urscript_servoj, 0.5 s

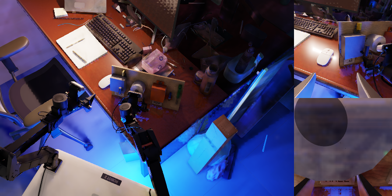R joints 46 133 81 31 37 13, 489 48 36, 94 11 -32, 12 -99 0, 67. L joints -3 55 30 9 11 -4, 348 247 182, 92 -24 -31, -21 -97 12, 65. Camera -153 -269 1244, 47 19 -86, 37 -93 0
servoj([0.7986, 2.3294, 1.4177, 0.5327, 0.6446, 0.2226]) # right
rq_move(59) # right
servoj([-0.0554, 0.9671, 0.5269, 0.1590, 0.1850, -0.0645]) # left
rq_move(66) # left

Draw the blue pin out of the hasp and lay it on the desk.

servoj([0.8299, 2.1839, 1.2084, 0.6139, 0.6696, 0.2206]) # right
rq_move(176) # right
